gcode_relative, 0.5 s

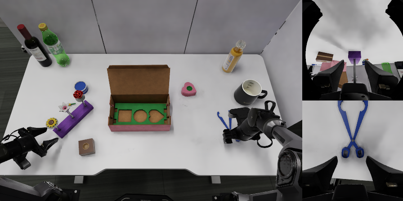R 243 -352 39, 0 0 -100, 13 -99 0, 81. L 235 395 53, 57 -46 -68, 63 78 1, 61. Camera -7 -13 853, 45 1 -89, 2 -100 0

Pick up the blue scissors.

T1 G91 G1 X0.5 Y0.5 Z-12.9 A0.0 B0.0 C0.0 S81.9
T2 G91 G1 X-17.6 Y14.4 Z42.8 A11.2 B-2.5 C-0.9 S62.5
